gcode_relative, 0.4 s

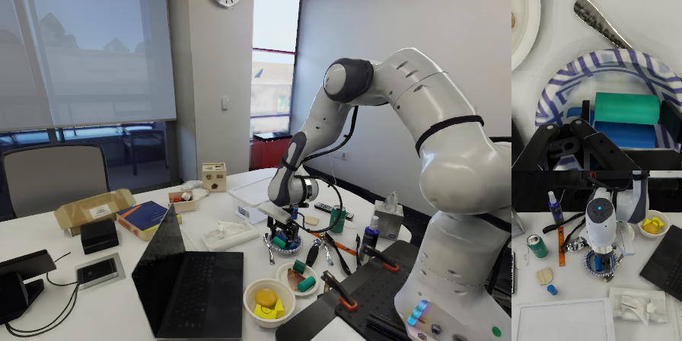R 532 -56 33, -2 9 -100, 99 15 0, 71. Camera -69 565 673, 73 -58 -36, -61 -79 3

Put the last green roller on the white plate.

G91 G1 X0.0 Y0.0 Z0.0 A-0.1 B-0.4 C-0.1 S30.5
